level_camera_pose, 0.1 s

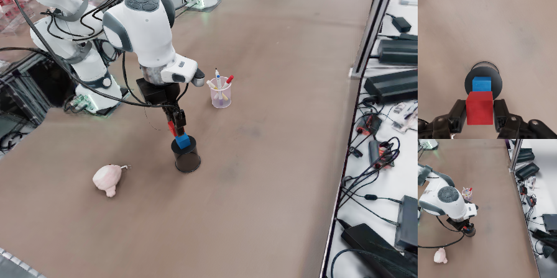R -164 566 571, -2 100 1, 52 1 -86, 35. Camera 751, -8 74 67, 99 11 0
R459642393498600501552501414035

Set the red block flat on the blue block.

R461646395500600500550500413000
